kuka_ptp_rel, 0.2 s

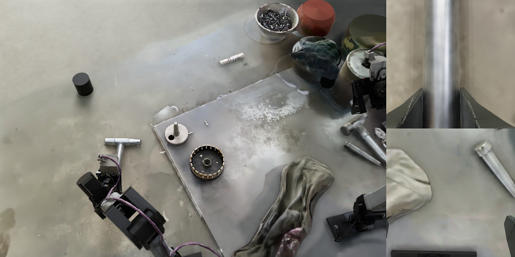R joints -11 86 110 -87 -6 -10, 279 -373 307, 46 2 -89, 1 -100 -2, 87. L joints 35 101 41 15 39 35, 366 470 15, 81 -21 -54, -28 -96 -3, 25. Camera -193 311 1219, 50 -13 -86, -24 -97 0

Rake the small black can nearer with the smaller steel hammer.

L: PTP_REL {A1 -3.28, A2 1.79, A3 1.16, A4 3.27, A5 -3.90, A6 -3.97}
L: GRIP(0.0)
